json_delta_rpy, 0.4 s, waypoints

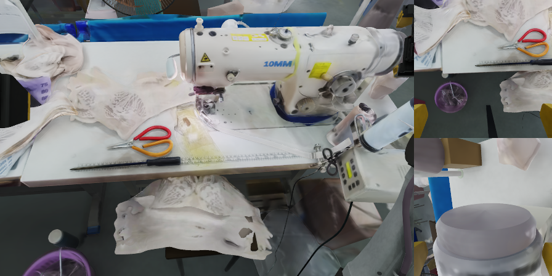R 505 -520 224, 61 -21 -76, -77 6 -63, 94. L 278 267 307, 49 -2 -87, -3 -100 1, 94. Camera 53 2 554, 55 -9 -83, -9 -99 4

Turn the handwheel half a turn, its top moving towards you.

{"right": {"position": {"x": 8.0, "y": -18.5, "z": -10.8}, "rotation": {"roll": -5.8, "pitch": 2.1, "yaw": -1.0}}, "left": {"position": {"x": 0.0, "y": 0.0, "z": 0.1}, "rotation": {"roll": 0.0, "pitch": -0.1, "yaw": 0.0}}}
